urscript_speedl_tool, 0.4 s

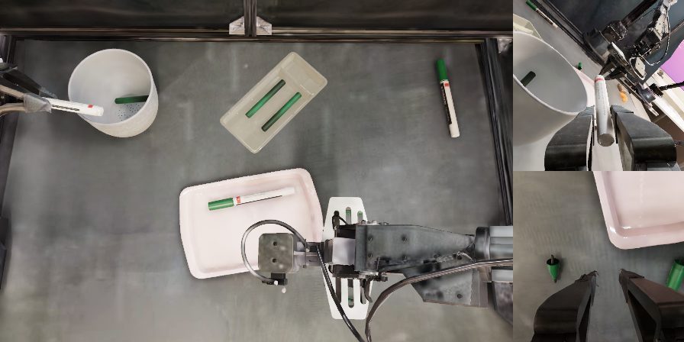R 129 655 32, 3 100 0, 4 0 100, 18. L -282 561 240, 99 0 -17, -11 -76 -64, 13. Camera 703, 1 97 25, 100 -1 0

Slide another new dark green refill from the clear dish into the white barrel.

speedl(in_tool([0.033, 0.095, -0.010, 0.01, -0.03, -0.24]), a=5) # right
rq_move(186) # right
speedl(in_tool([0.065, -0.048, -0.062, -0.01, -0.01, 0.13]), a=5) # left
rq_move(255) # left
